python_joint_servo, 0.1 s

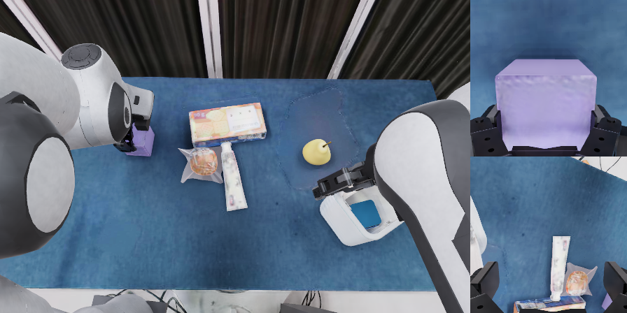R joints -3 -45 5 -159 26 107 104, 286 -151 303, -8 37 -93, -37 85 37, 85. L joints -9 14 16 -144 -10 158 58, 458 315 59, 1 0 -100, -100 -3 -1, 60. Camera 110 11 853, 37 4 -93, 10 -100 0
right.servo_j([-0.044, -0.794, 0.089, -2.773, 0.462, 1.871, 1.814])
right.gripper.move(0.085)
left.servo_j([-0.164, 0.242, 0.282, -2.522, -0.172, 2.755, 1.015])
left.gripper.move(0.060)

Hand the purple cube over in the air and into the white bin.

right.servo_j([0.007, -0.611, 0.113, -2.700, 0.602, 1.948, 1.870])
left.servo_j([-0.174, 0.150, 0.286, -2.539, -0.167, 2.671, 0.999])
left.gripper.move(0.046)
